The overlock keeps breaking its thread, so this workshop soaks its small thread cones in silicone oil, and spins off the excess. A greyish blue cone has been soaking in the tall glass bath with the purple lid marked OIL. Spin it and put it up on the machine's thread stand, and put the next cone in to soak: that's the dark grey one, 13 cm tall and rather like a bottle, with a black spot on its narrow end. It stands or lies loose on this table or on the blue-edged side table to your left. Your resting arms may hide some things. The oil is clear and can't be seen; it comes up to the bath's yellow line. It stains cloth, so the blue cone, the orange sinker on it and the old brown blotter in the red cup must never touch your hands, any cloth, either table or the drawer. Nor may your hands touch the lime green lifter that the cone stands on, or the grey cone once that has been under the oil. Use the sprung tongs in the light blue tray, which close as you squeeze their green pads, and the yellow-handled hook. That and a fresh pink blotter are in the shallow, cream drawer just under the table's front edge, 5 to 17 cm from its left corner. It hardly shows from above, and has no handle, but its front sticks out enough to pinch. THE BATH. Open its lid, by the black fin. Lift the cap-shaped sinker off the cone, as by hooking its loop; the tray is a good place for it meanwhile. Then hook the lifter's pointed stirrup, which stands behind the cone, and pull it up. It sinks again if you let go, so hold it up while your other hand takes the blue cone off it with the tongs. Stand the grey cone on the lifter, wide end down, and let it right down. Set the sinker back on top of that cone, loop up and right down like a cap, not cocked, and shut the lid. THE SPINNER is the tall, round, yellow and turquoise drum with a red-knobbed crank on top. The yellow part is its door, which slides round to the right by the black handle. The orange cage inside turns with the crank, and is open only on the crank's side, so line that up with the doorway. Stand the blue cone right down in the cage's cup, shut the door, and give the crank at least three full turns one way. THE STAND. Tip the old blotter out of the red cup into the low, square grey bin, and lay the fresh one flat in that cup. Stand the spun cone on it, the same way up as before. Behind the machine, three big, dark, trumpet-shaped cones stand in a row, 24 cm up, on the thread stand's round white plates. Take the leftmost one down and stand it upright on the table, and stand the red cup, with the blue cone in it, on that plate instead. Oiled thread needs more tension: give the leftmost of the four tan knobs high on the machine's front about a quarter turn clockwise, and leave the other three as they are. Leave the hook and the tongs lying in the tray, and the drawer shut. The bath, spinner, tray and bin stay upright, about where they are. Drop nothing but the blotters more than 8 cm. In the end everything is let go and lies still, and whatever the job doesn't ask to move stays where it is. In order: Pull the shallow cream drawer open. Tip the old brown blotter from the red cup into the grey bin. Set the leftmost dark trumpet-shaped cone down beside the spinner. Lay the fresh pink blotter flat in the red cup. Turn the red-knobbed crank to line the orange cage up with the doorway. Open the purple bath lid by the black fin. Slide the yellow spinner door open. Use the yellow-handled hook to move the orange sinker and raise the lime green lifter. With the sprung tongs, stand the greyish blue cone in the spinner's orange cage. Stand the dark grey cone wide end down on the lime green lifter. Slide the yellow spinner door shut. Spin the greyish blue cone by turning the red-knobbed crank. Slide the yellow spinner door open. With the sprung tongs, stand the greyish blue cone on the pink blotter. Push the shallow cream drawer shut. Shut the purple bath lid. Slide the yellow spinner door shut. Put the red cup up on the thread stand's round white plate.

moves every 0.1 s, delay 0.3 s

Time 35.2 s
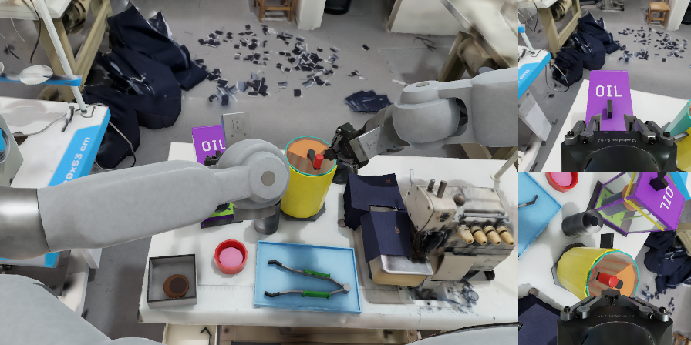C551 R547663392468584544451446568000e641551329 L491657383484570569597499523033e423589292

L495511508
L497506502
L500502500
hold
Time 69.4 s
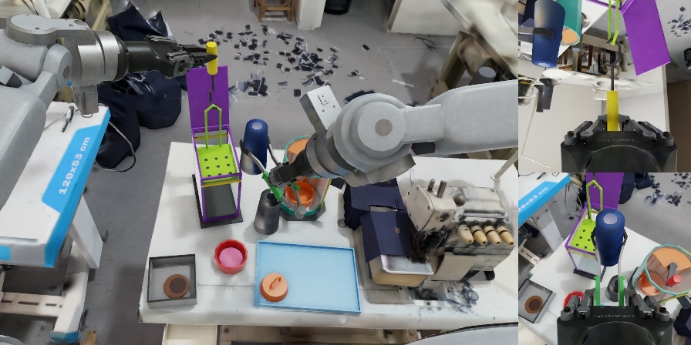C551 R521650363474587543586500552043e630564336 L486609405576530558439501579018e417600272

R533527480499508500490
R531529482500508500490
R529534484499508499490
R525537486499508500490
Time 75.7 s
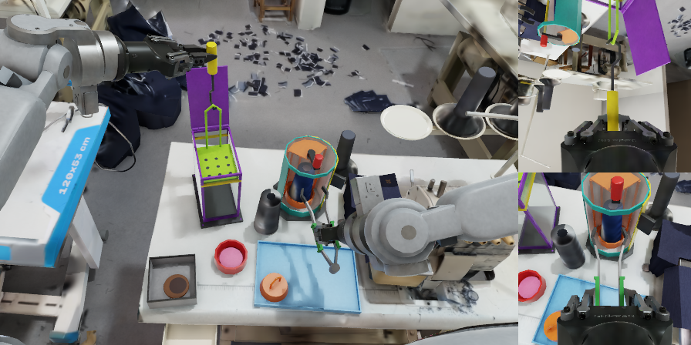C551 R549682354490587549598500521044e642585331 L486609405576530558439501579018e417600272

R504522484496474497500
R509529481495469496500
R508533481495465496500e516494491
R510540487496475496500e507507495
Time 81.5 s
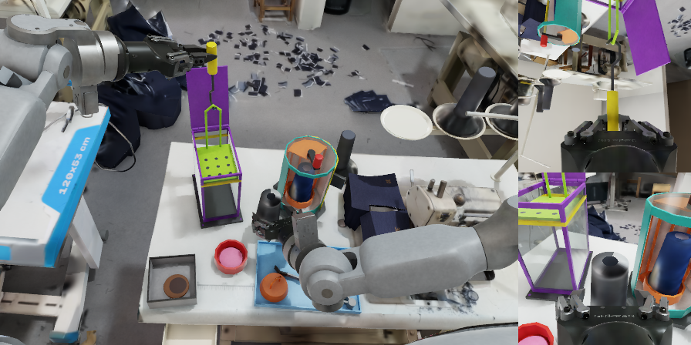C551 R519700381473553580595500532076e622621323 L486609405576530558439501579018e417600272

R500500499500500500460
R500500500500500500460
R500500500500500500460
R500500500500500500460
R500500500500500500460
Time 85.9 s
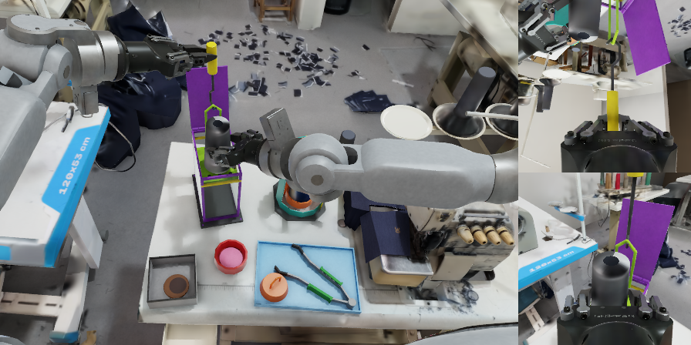C551 R486659394442553561572500569056e619604333 L486609405576530558439501579018e417600272

hold
hold
hold
hold
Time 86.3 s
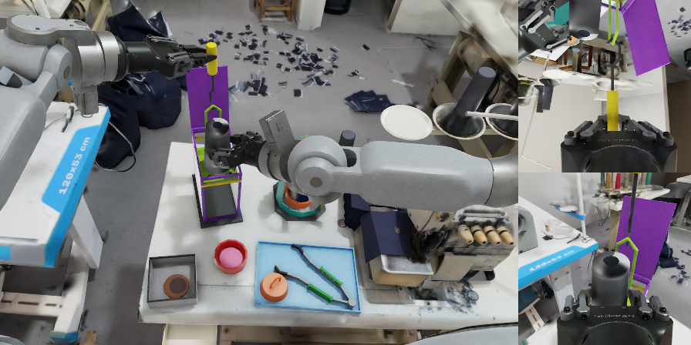C551 R486659394442553561572499569056e619606332 L486609405576530558439501579018e417600272

hold
R500501499500500500522
R500501499500500500522
R500501499500500500520
R500500500500500500507
R503497498
R505495496
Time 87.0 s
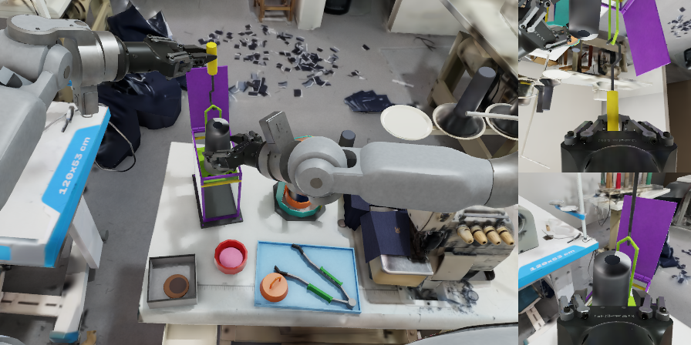C551 R486660394442553561572500569073e619606332 L486609405576530558439501579018e417600272

R507491493
R507488492
R508486491 L500513500
R508486491 L500526500
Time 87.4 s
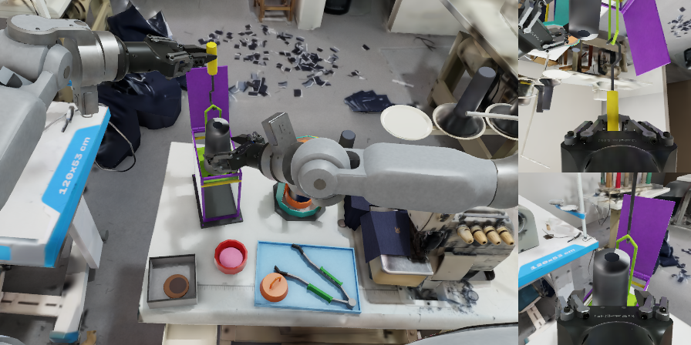C551 R488659392442554561572500569077e621605332 L486609405576530558439502579018e417600272

R508486491 L500538501
R508486490 L500542501
R513481486 L499542501
R517476481 L499542500
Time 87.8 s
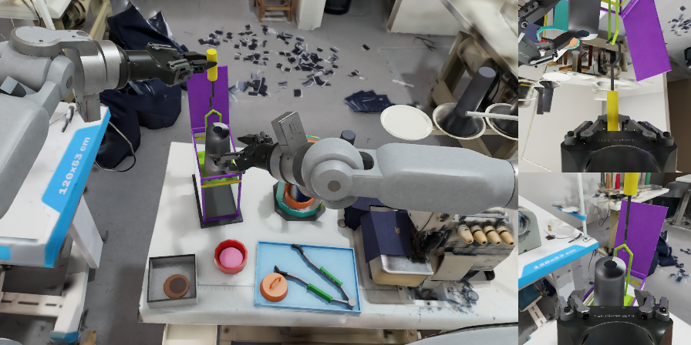C551 R491655389442554561572500569077e626604331 L486614405576529558440501580018e417602271

R510483488 L499542500
R502492496 L499542501
R500498500 L499535501
R500498501 L499527500
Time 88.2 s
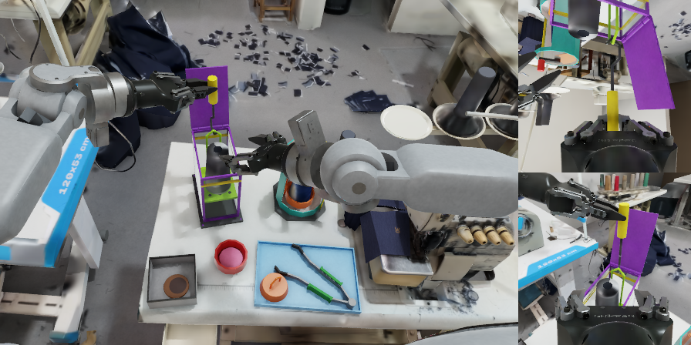C551 R497649383442554561572500569077e631602330 L486630405576529558440501580018e419606271

R500498501 L499521500
R500498501 L499520500
Re499493503 L499520500
Re499492503 L499522500
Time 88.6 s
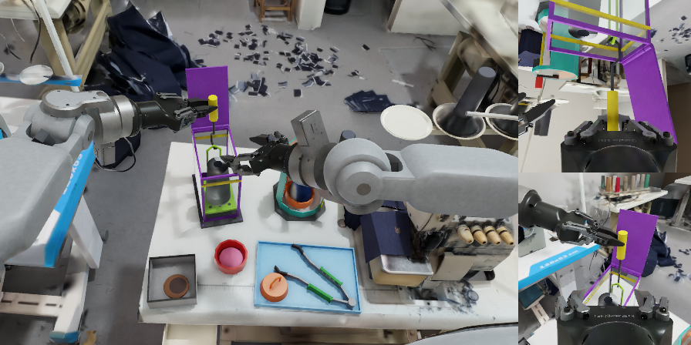C551 R497648382442553561572500569077e632602330 L486641406576529558439501580018e421610272

L498518505
L498515509
L498503510
L497495510
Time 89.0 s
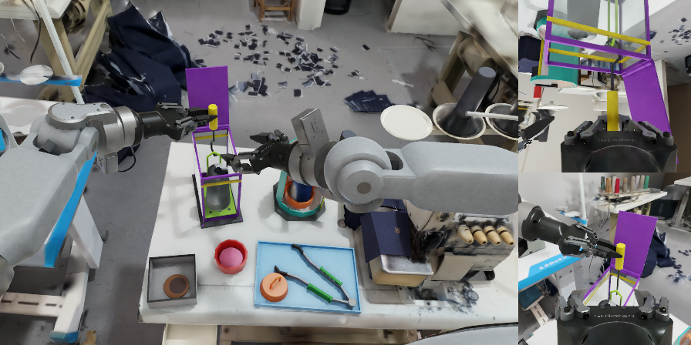C551 R497647383442553561572500569077e632600331 L486648406576529558439501580018e422612272

L498478506
L500465502
L501454500
L502452500
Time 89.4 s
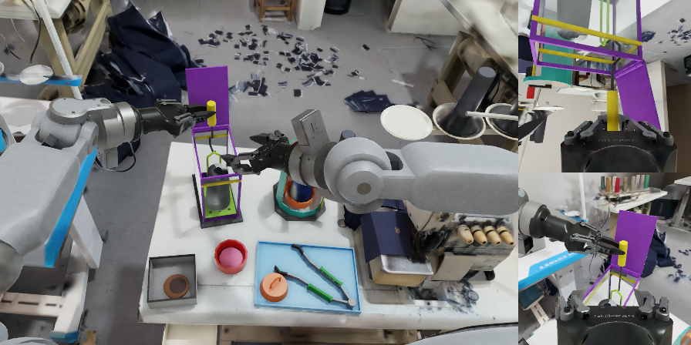C551 R497647382442553561572500569077e632600331 L485647410576529558439502579018e423612276

L502473499
L502492500
L501504499
L501504499
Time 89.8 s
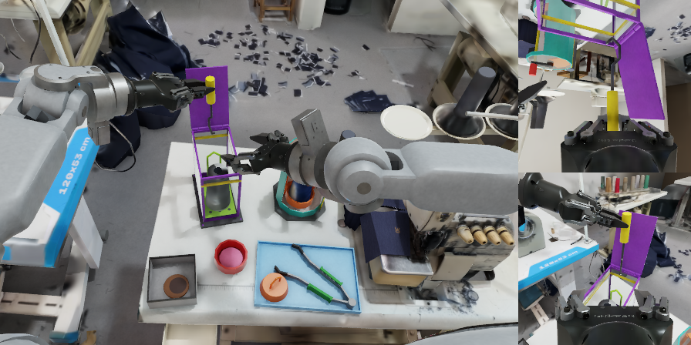C551 R497647383442553561572500569077e632600331 L484630410576529558439502579018e421607275

L501504499
L501504499
L501504499
L501502499
L500502500
hold
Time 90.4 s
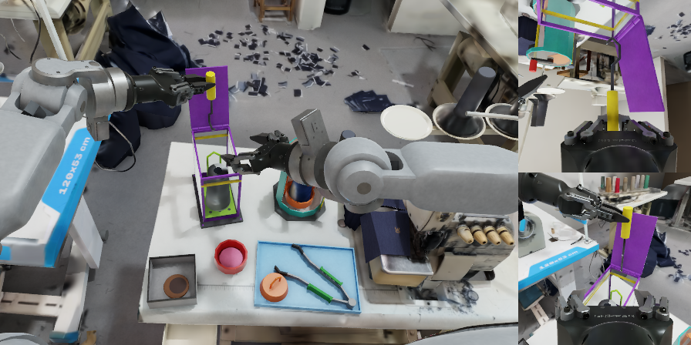C551 R497647383442553561572500569077e632600331 L485629410576529558439501579018e420607275

hold
hold
hold
R512503494501496495460 L506499494501500500490
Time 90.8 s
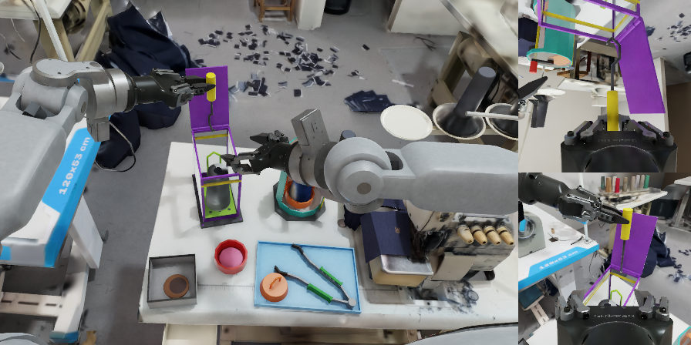C551 R497647383442553561572500569077e633600331 L485630410576530558439501579018e420607275

R523506487502492490460 L512499489503500499490
R541508485505488484460 L518498484503500499490
R551511481507484479460 L520498482503501499490
R561512489509482475463 L522495480504502499490
R563511496510480472476e528438491 L521497480504501498490
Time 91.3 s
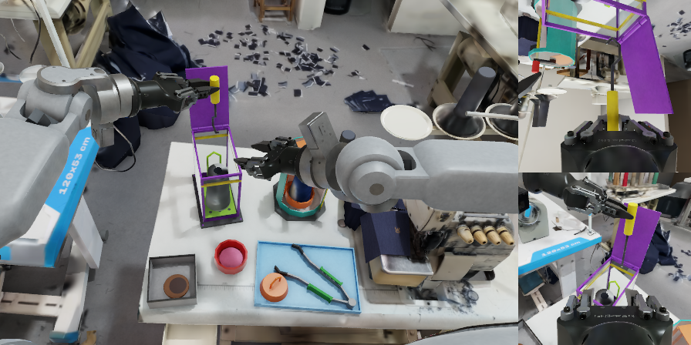C551 R504650379442558557565491575042e638595330 L488630408576528559439500579018e420607272

R560509507510482473493e518436493 L522497478504501498490
R555507513511483475500 L523499477503501498490
R550510515509485478500 L521499476503500498490
R546512515507487480500 L520501475503499497490
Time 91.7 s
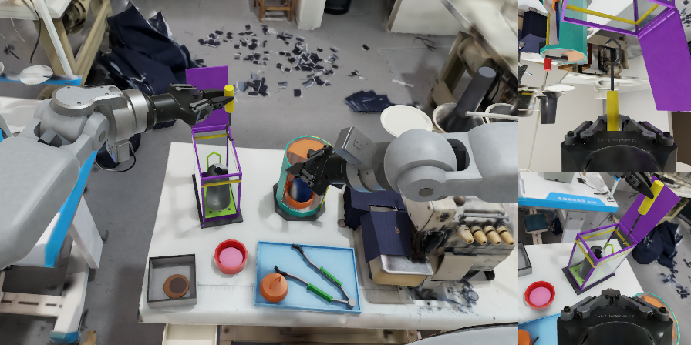C551 R527655374450571550533462586000e650576327 L496630400577524559439497580018e418607266

R543513517506487482500e491456497 L518504474502499496490
R541514518505487483500e486456499 L517507473502499496490
R541514520505488482500 L512509473501498496490
R539515520505488484500 L511511472500497496490
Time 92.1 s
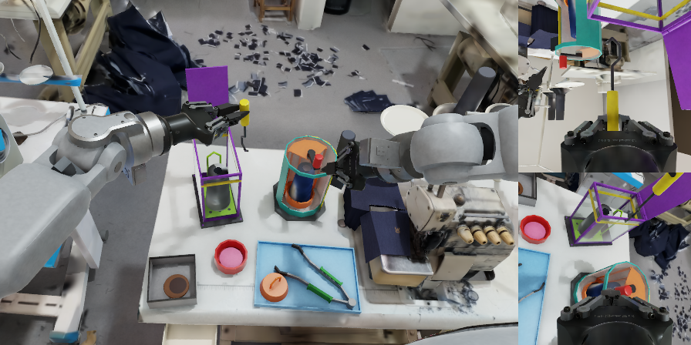C551 R546660379461578549499447585000e652558324 L503631391577518561438496579018e416606259

R530514517504490488500 L510515469499497497490
R524513514502493490500e485487504 L512518465499498498490
R512512511501495493500e483491506 L515526456497498500490
R507511511502497495500 L518531448495499502490
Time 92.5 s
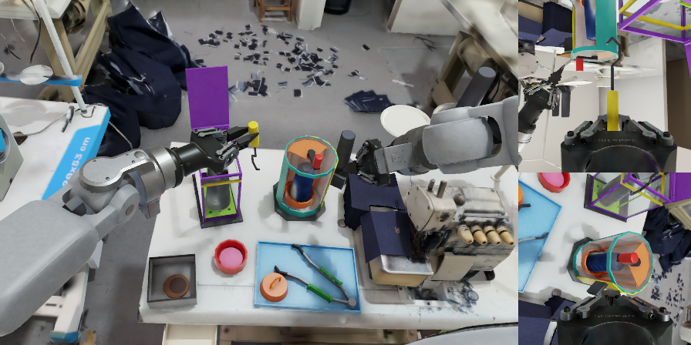C551 R560666386470583548471444578000e647546324 L508635381575513565435499576018e414604252

R501512509 L521534442494500505490
R497514507 L521534442494501506490e496484485
R494514507 L522533442494501506490e497489487
R493513508e486506509 L520533444494500506490
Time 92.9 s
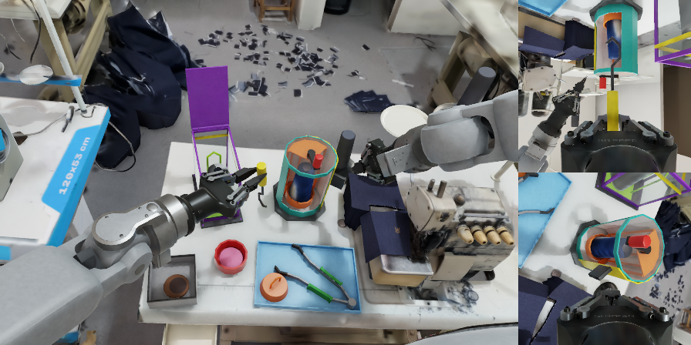C551 R565671390475584548461446575000e642543326 L513647363572518567432501573018e411597245

R492513508e484506509 L513518466496501503490
R493515509 L506504487
R496511505 L500498501
R498504502 L500498501
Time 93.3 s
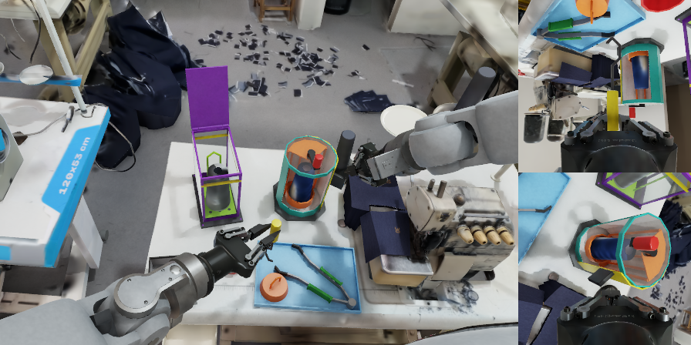C551 R563676393475584548461446574000e638546329 L521661342570529565432500574018e410592240

L500498501
L500498501
hold
hold
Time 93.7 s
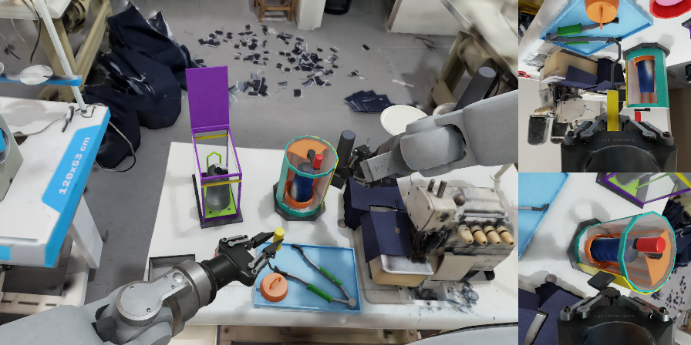C551 R562679394475584548461446574000e635548331 L521662340571530564433501574018e410592240

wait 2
R495500489 L500511500500502500490
R489500478 L500522500501504501490
R478501470 L498529501
R472501470 L497528501
R466501474e476499508 L501519497
R464501480e471499509 L504511494
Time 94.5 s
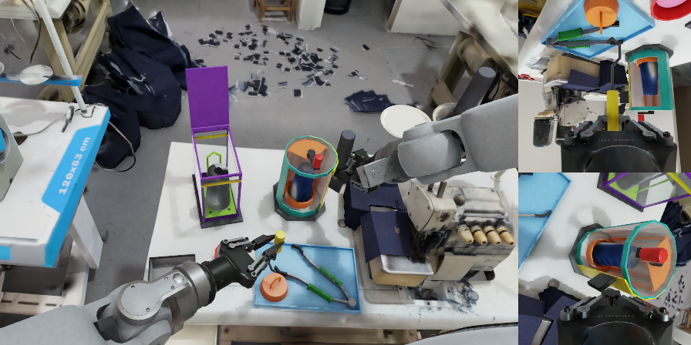C551 R559679390476584549461445574000e634549332 L522666340573529562435500576018e411596240

R462500490 L506504491
R460500496 L508503488
R461499505 L507497490
R463499511 L506494492
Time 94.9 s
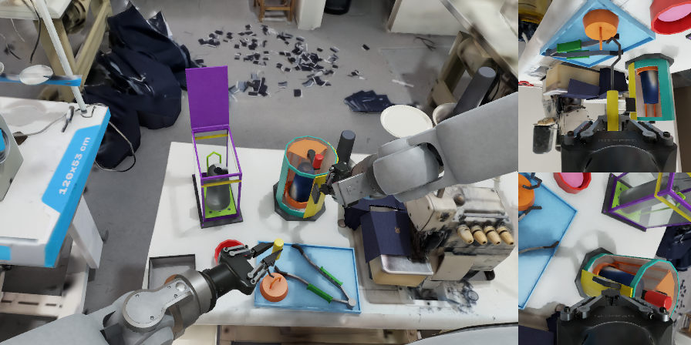C551 R546679381476584548461446575000e625549335 L523672340573530562435499576018e412601239

R473499515 L503490495
R480500514 L501486497
R487500513e484499501 L500480499
R490500511e486499501 L501476499
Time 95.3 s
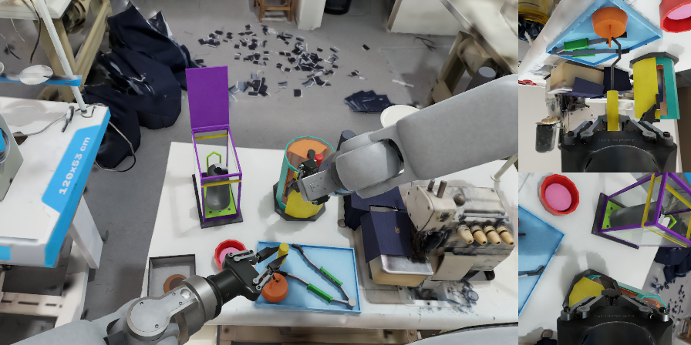C551 R531679382475584548461446574000e614552337 L525670337573530562435499576018e412599239

R496500507 L502465499
R500499504 L502457498
L504471498
L504490497
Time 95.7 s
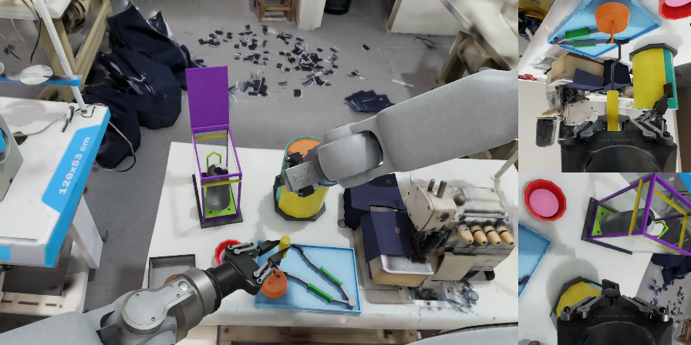C551 R525679387475584548461446574000e608553338 L524662337572530562435500576018e410592240

hold
hold
hold
hold
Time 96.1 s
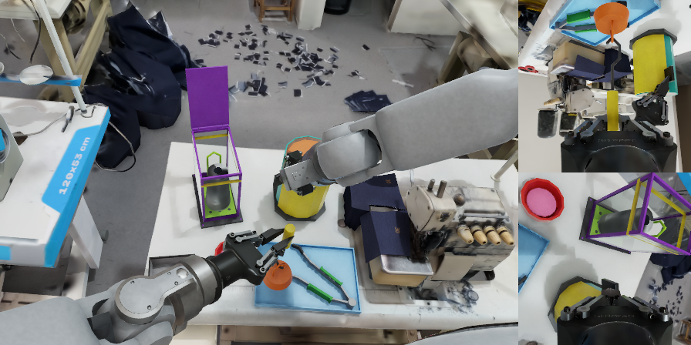C551 R525679387475584548461446574000e608552338 L525652337573530562435499576018e408583241

hold
R502497494
R504495488
R504489487 L497493512498501499490
R503484488 L493485524497502498490
R505479490 L483472542498502498490
R507478489501499500500 L478467550496503497490
R512477490502497500500 L471461554497502499490
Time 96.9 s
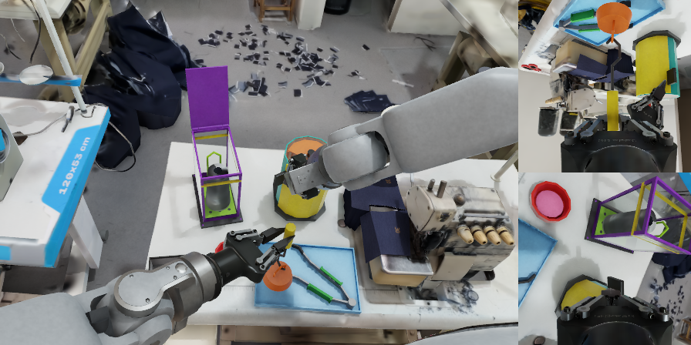C551 R527676383475584548461446575000e610550337 L525651338574530560436503577018e408583242

R516477490502495501500e515471487 L465459553497501500490
R521478496503494501500e517469485 L466463545
R525479500503493500500 L467467540500499501490
R526476510500494499500 L471474534
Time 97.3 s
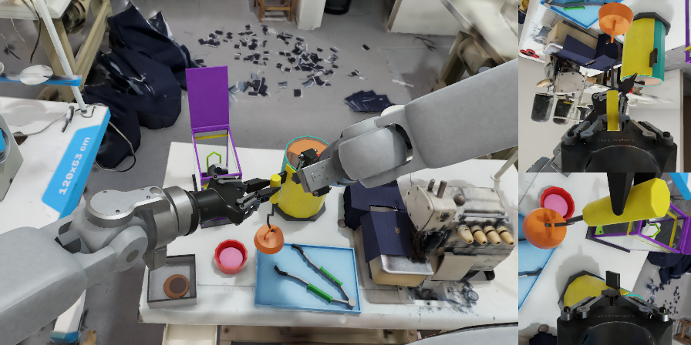C551 R531668379474583548459445573000e616542334 L516638356578532554440512579018e408584244

R527472518496496498500 L471473536
R522475527 L471479537503500501490e507530515
R519482529499500499500 L470482540505500502490e509532519
R515496521499499500500 L471488542506499501490
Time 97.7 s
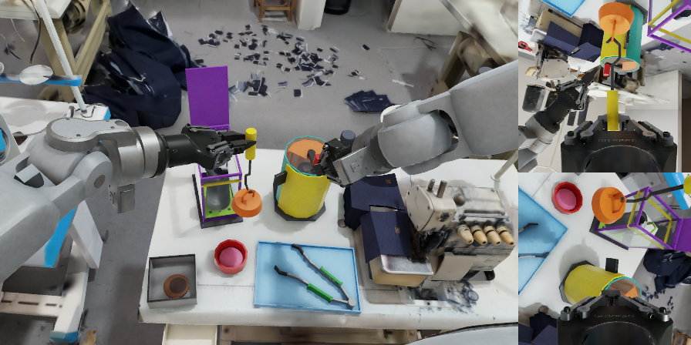C551 R540659380469584545452445569000e623531328 L504625370578534553441513580018e409588247

R512500521e514512502 L472491542508500501490
R509508513e513516505 L479502532506500500490
R504509508 L483507525504499500490
R501510504501500501500 L492507512
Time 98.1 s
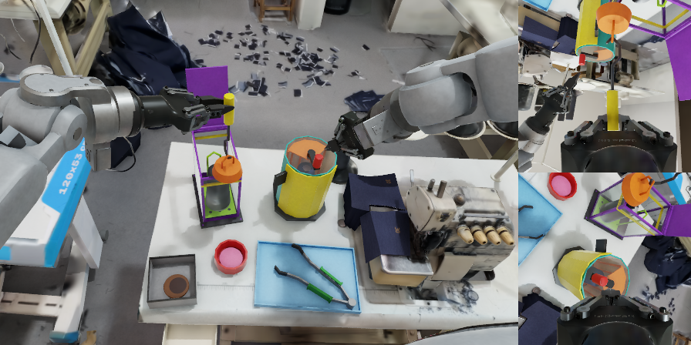C551 R547653390469585543450447568000e627528325 L494619384578532554442504582018e412599255

R501511502 L496501505
R501513500 L499499501
R500512500
R500513500
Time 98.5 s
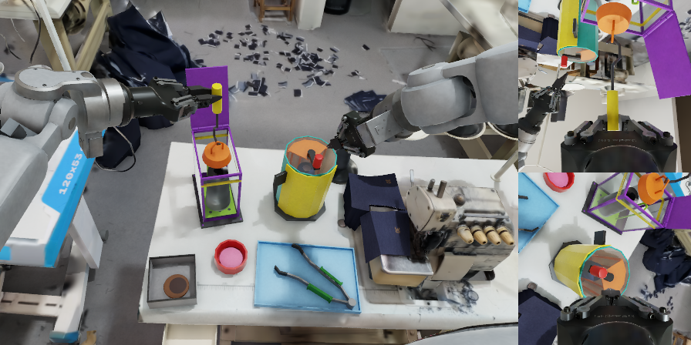C551 R549656393468584544451446568000e630532326 L489622392578530555442500581018e415604260

R500515500e504515506
R500510500e505512504
R499504499
hold
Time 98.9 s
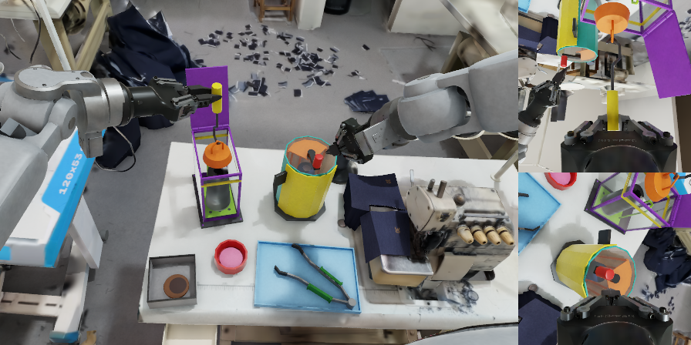C551 R549661393468584544451446568000e630535328 L489621392578530555442500581018e415604260

hold
hold
hold
R494500495 L500512501
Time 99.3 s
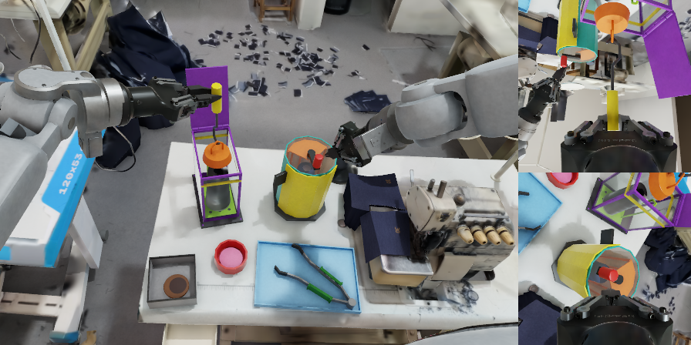C551 R549663393468584544451446568000e630538329 L489621392578529555442500581018e415604260

R489500491 L500525501
R475500489 L500537499
R466500490 L499539499
R459500506 L499531500
R458500522e473519514 L499524499
R475499540e483523512 L499518499
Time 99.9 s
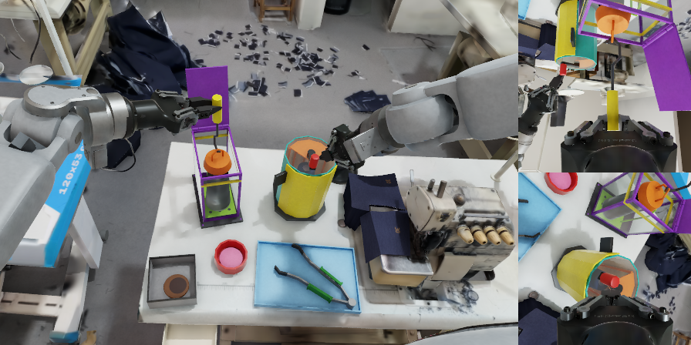C551 R543663390469584544451446568000e627539330 L489630393578529556442499582018e416607260

R492499549 L500518499
R519499547 L498514503
R534499538e521514500 L495510506
R548501515e538510494 L492504510
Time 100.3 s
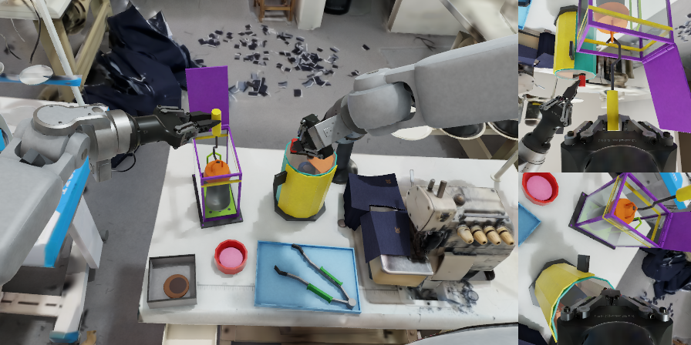C551 R530663400468584543450446568000e619545334 L489639393578529556442499581018e417610261

R549500496 L492502512
R535500471 L494490508
R524500458 L497479503
R498501450e522499490 L499468500
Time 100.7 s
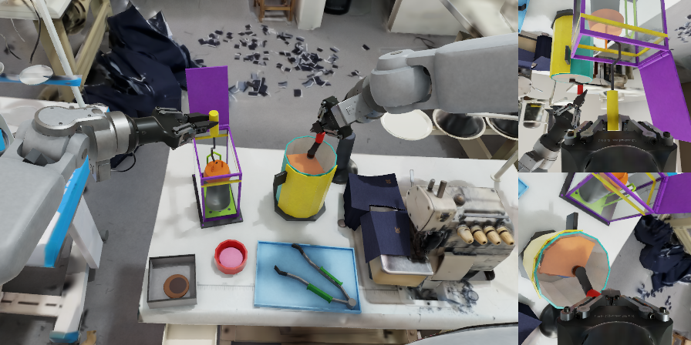C551 R544663411469584544451446568000e627548334 L487641396578529555442500582018e419611263

R482501451e509503497 L501464499
R459500464 L501478499
R450501480 L501492499
R450500506 L501502498
